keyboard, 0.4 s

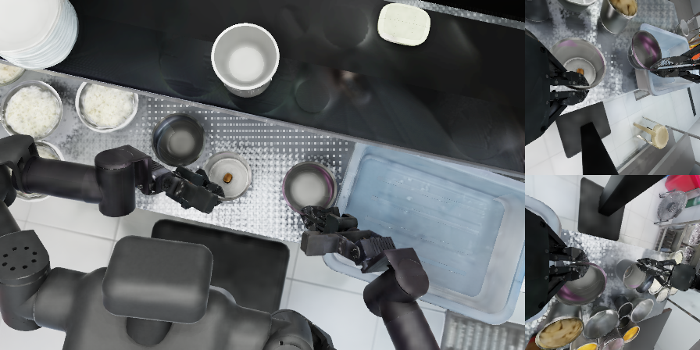R 116 1298 17, -46 82 33, 13 -30 94, 7. L -110 1339 61, 49 86 -15, -44 10 -89, 10. Camera 1509, 0 100 9, 100 0 0

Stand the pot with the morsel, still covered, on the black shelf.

R> a25 r44 w3 q2 x7 L> a22 r53 w4 e9 x10
